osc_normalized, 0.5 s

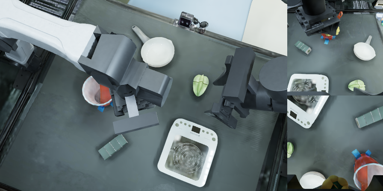R 2 -82 184, 1 13 -99, 52 -85 -11, 43. L -8 124 239, -1 -73 -68, -100 3 -1, 74. Camera 153 -2 766, -22 -7 -97, -31 95 0

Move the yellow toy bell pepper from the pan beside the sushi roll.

[0.434, -0.175, -0.018, -0.017, -0.003, -0.205, 1.00, 0.000, 0.000, 0.000, 0.000, 0.000, 0.000, -1.00]
